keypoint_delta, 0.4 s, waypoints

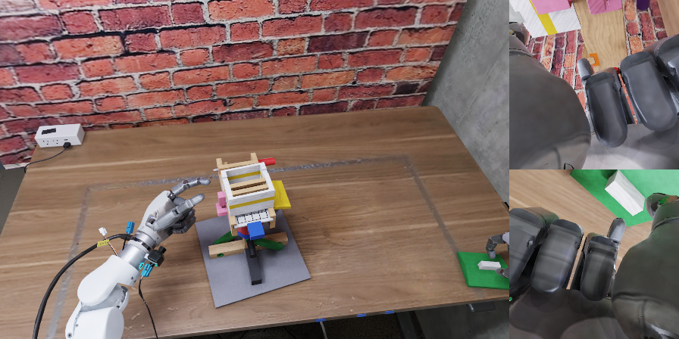R 590 803 382, -1 100 -1, -5 -1 -100, 28, tips -57 -146 230, -54 -181 230, -26 -147 133, -5 -150 127, 11 -158 120. L -111 622 459, 97 -24 6, 5 44 89, 58, tips -80 135 218, -79 204 218, -34 149 119, -14 153 120, 4 157 115. Camera 873, 0 76 65, 100 0 0

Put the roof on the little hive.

R502532512505499504502499496t500500500i500500500m500500500r500500500l500500500 L500500500500502504500498496t500501500i500499500m500500500l500500500
